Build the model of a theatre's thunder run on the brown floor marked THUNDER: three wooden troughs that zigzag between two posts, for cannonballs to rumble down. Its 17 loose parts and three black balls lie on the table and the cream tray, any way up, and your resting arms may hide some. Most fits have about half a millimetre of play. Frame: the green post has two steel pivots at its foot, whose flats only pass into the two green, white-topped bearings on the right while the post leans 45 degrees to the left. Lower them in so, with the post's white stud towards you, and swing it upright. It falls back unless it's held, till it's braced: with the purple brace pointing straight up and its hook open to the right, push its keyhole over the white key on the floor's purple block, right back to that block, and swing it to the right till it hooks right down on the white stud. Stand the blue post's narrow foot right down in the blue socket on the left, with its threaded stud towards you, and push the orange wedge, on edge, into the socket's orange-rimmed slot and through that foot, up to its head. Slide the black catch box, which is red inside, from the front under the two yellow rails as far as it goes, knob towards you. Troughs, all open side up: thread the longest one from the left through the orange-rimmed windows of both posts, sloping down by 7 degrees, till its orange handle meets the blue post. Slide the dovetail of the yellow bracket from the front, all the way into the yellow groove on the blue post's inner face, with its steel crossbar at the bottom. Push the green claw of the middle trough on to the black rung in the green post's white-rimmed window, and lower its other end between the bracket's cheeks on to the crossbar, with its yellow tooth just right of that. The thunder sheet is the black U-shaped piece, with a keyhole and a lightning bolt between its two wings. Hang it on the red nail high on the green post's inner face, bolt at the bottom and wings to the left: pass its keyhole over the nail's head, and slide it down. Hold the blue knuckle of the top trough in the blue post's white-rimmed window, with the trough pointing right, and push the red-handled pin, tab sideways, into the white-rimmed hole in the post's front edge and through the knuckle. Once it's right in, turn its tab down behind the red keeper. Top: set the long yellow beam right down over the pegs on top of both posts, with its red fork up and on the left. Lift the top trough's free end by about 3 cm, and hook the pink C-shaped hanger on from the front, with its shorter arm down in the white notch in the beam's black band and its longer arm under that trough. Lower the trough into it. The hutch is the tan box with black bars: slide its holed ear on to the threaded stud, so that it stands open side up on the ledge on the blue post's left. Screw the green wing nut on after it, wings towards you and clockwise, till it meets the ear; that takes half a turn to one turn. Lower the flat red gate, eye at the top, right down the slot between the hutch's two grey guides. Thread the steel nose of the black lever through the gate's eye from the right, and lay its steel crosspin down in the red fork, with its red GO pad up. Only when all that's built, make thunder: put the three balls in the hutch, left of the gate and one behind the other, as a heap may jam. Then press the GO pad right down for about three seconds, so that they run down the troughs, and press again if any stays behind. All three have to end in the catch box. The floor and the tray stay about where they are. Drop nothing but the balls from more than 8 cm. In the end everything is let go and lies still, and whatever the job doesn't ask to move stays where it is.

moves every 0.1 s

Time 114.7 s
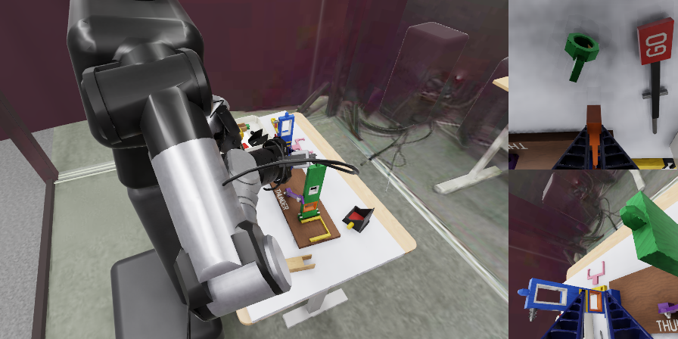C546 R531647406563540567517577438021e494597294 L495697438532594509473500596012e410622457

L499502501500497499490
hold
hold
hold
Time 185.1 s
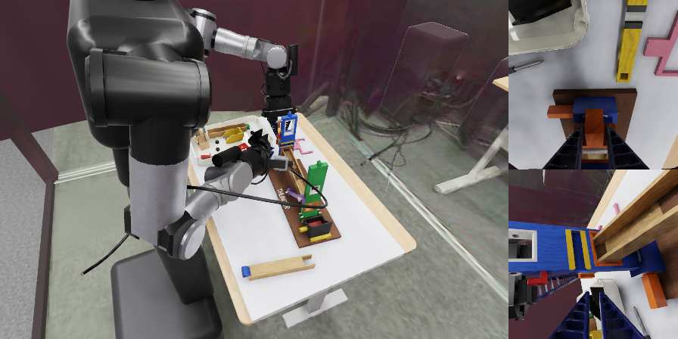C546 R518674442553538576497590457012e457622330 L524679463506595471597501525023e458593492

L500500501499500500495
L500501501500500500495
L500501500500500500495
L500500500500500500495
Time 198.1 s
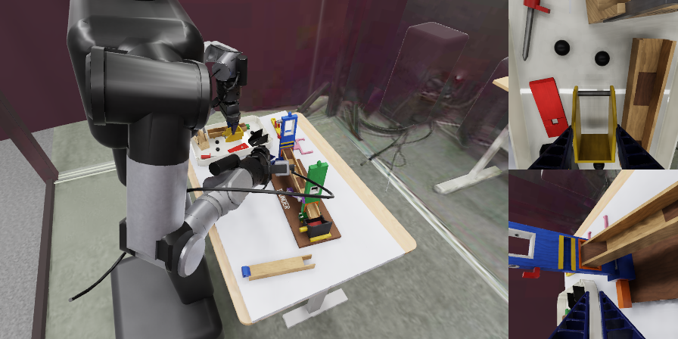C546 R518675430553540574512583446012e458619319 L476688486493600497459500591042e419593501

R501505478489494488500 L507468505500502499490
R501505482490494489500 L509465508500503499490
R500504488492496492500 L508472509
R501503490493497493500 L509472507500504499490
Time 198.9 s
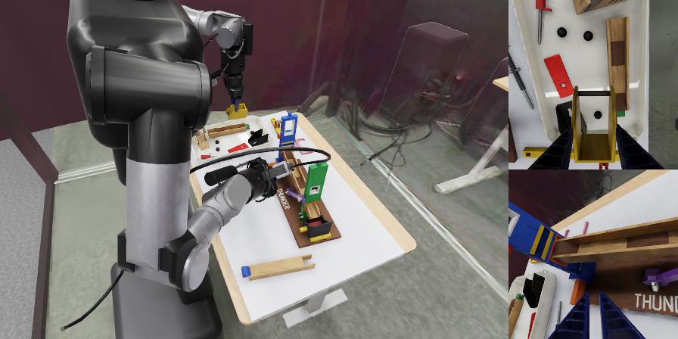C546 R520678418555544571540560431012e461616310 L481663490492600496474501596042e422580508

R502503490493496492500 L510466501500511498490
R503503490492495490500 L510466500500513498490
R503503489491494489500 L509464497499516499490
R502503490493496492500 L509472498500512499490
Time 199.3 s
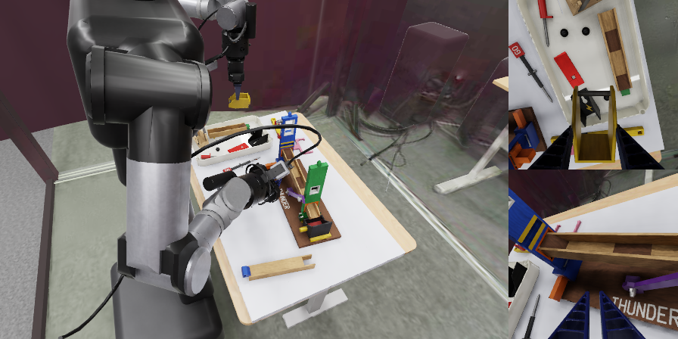C546 R522679413556544570553546428012e462615308 L484650490493600496493503600042e425574510

R502501491493496491500 L508473495500513499490
R504502489490494488500 L507469491499517499490
R504503487489493487500 L510466491499519498490e512476505
R505500489490493486500e497497496 L509468490500519498490e512475505
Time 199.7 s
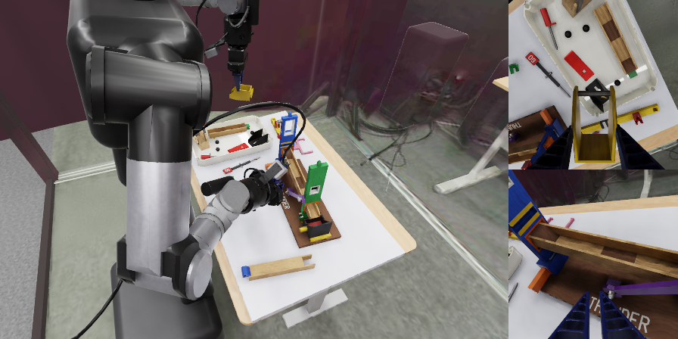C546 R523680409558544569565525429012e463614306 L487638486493600496517505598042e429568512

R505500490490493486500e494498497 L508470489500519498490
R505500489490494486500 L506472487499520499490
R505499489490494486500 L507473487500519499490
R504500490490493486500 L508474485500519498490e514480501
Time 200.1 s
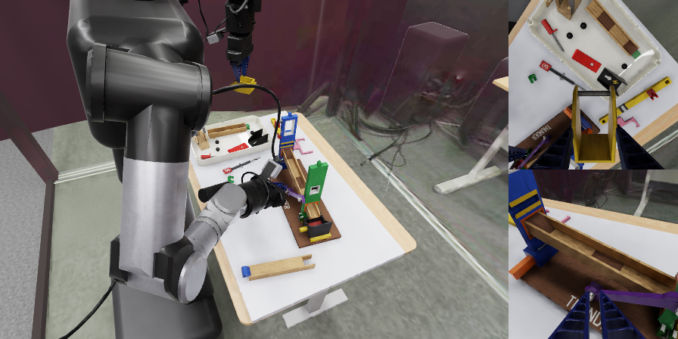C546 R525679405560541568575500434012e461613305 L489627480493600497544505590042e434564512

R505499491490493486500 L507476484499520498490e512477501
R504498491490493486500 L506477487500519498490
R503497492490493486500 L505478486500519499490
R503497493491493486500 L505478484499519499490
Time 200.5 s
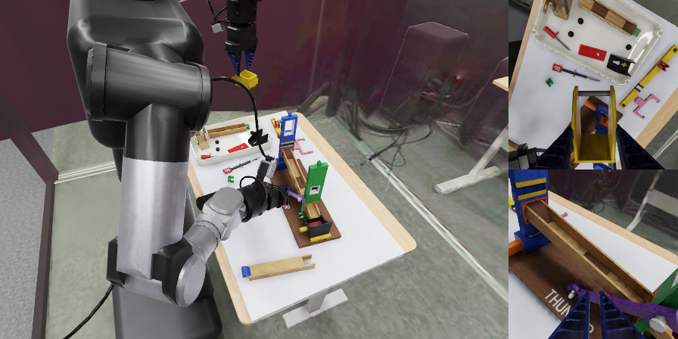C546 R527677402561538569579475444012e461612303 L491619474494600498567506574042e439558512

R502496495491493485500 L506479484499519498490e512481498
R501497495491493486500 L506479484499519498490e512477497
R500496497492493486500 L505480486500519498490
R498495498492493485500 L505482485500519499490
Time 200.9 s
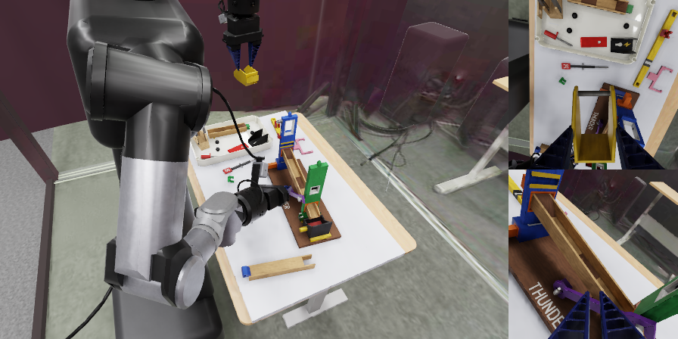C546 R528675401562534571576451457012e461611302 L492611467495600498585505552042e445552510

R497494500492493485500 L505483484499519499490
R497494501492492485500 L505482484499519498490e512481495
R496493502493492485500 L505482484499519498490e510476494
R495493503493492485500 L505483486500518498490
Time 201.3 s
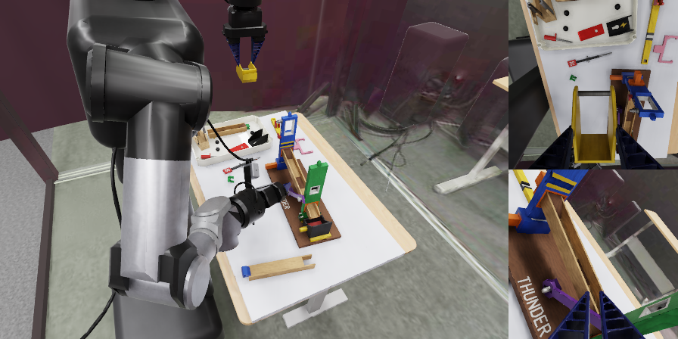C546 R526671401561528574567431471012e464610300 L494605461496600498596504527042e450547508

R492493505493492485500 L505484484500518498490
R492492505493491484500 L504485484500519499490
R490493506494491484500 L504485484499519499490e511482492
R490493506494492484500 L504485483499519498490e508478492
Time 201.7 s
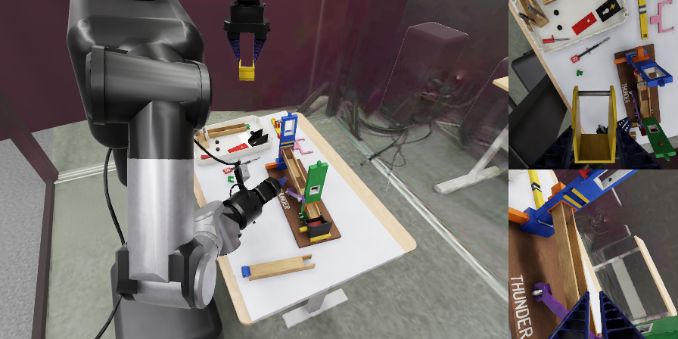C546 R523668404557522579551415486012e466610300 L495599454497600498600503499042e456544505

R487494508495491485500 L504486486500518498490
R486493508495491485500 L504487484500519498490
R485495509495491485500 L504488485500518499490
R485496510496492487500 L503489486500516499490e506481491
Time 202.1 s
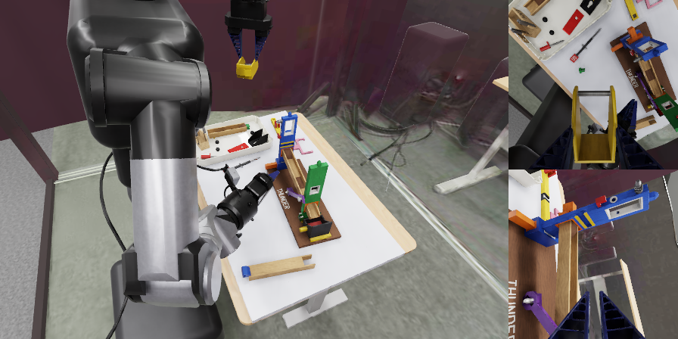C546 R517665407551516585533406498012e469610300 L496595448498600498596501472042e461540501

R489498508497495490500 L502492490499512499490e500478494
R491499507499496493500 L503494495500508499490
R492500506499496494500 L502495495500506499490
R493501505499497495500 L501496495500506499490
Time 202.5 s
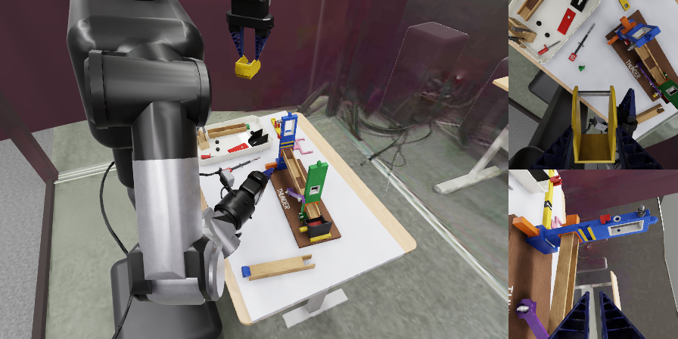C546 R514665410547513587523403502012e470611302 L497593445499600498592500461042e461535499

R494500505499498496500 L500496496500505499490e498487496
R494500505499498496500 L500496496500505500490e497484496
R494500505499497496500 L501496498501504500490
R494500505499497496500 L502496496500504499490
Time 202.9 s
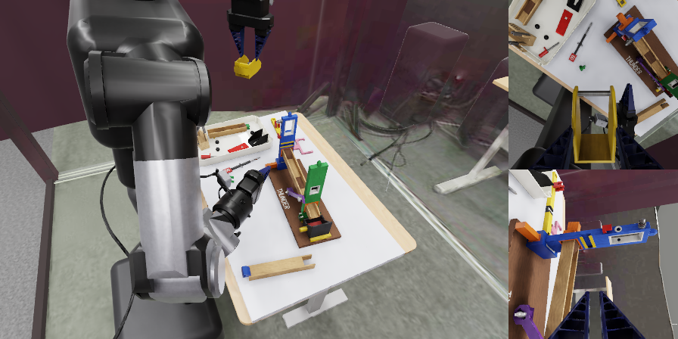C546 R511665412545511589517402504012e470612303 L497592444499600498589500455042e461531498

R496500503499498497500 L501497497500503499490
R498500502 L501498498
L500498499e497493498
Le497493499
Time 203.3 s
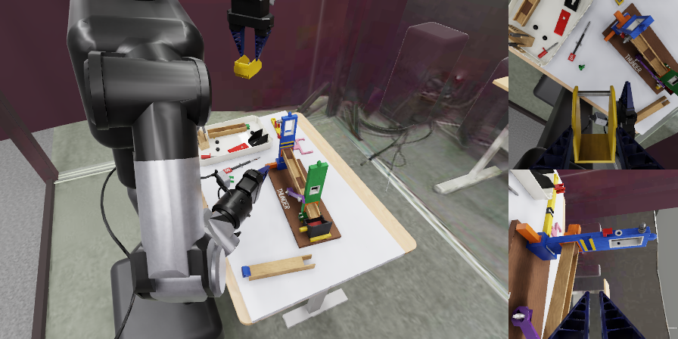C546 R511665412544511589515401505012e470612303 L497591443500600498588499453042e461530498

hold
hold
hold
R492504509499497495500 L501496494499509500490
R484509517499494490500 L502493487499517499490
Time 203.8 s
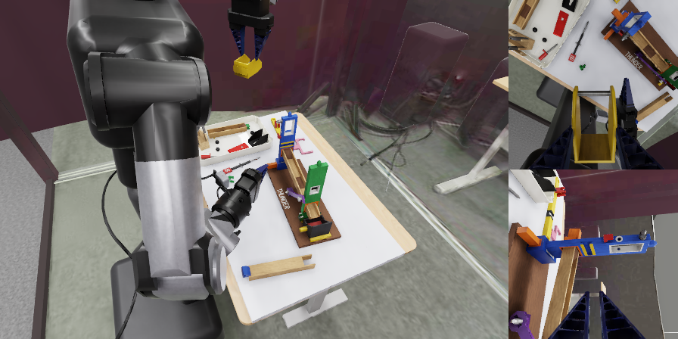C546 R509665415542509590510401506012e471613305 L497591442500600498584499445042e462529497

R486510516499495492500 L504491484500519499490
R492510510498497496500 L503491484500519499490
R497505505 L503493484500518499490e507489488
R499502501 L503493485500519499490e506487488
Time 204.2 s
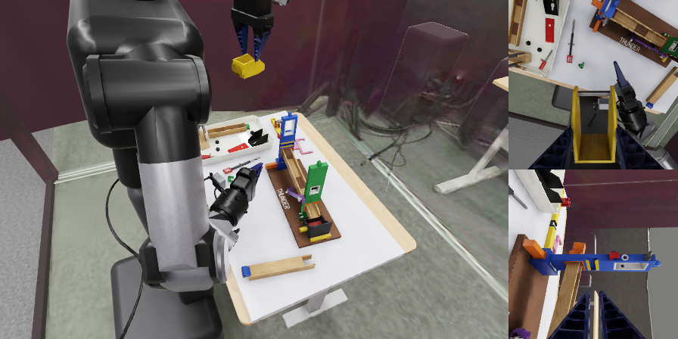C546 R506668419539509592504400507012e471615309 L498588435501600498565498424042e467527492

L504494486500519498490
L504495486500518499490
L504496486500518499490
L504496486500519499490
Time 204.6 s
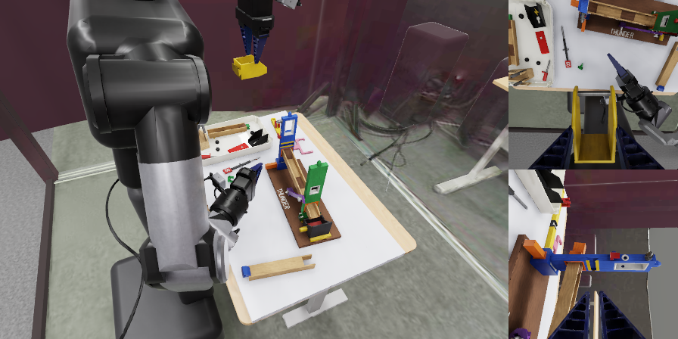C546 R505668419539509592504400508012e471616309 L500586430501600497542497409042e471526488

L503497487500519499490
L504497487500519499490e507495489
L504499487500519499490e506494489
L503500487500518499490
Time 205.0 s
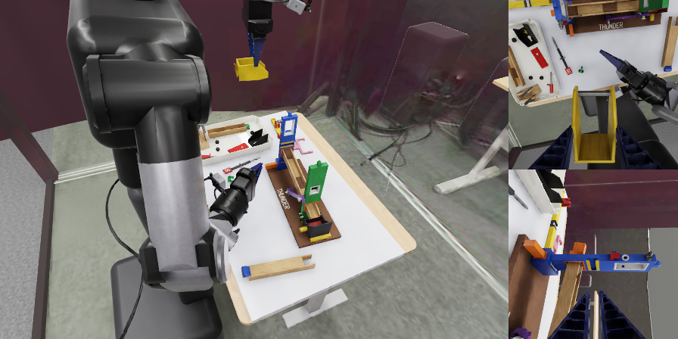C546 R505668419539509592504400508012e471616309 L501586425501600497515497401042e474525483

L503502488500518499490
L504502488500519499490
L504503489500519499490
L504505489500518499490
